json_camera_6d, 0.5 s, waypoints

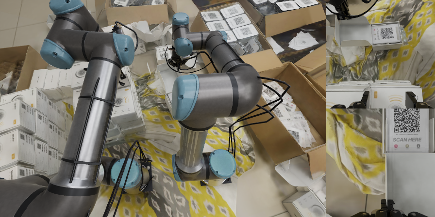R 90 -238 1031, 4 50 86, -94 31 -14, 3. L -170 -153 719, 27 39 88, 24 86 -46, 56. Camera 973, -2 -46 -89
{"right": {"position": [0.090, -0.238, 1.031], "rotation": [0.340, 0.806, -0.485, -0.940, 0.313, -0.138], "gripper": 0.003}, "left": {"position": [-0.170, -0.153, 0.719], "rotation": [0.931, -0.337, -0.138, 0.242, 0.856, -0.457], "gripper": 0.056}}

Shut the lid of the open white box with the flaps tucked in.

{"right": {"position": [0.110, -0.197, 0.969], "rotation": [0.294, 0.946, 0.136, -0.940, 0.311, -0.137], "gripper": 0.000}, "left": {"position": [-0.169, -0.153, 0.720], "rotation": [0.932, -0.336, -0.140, 0.240, 0.856, -0.458], "gripper": 0.056}}
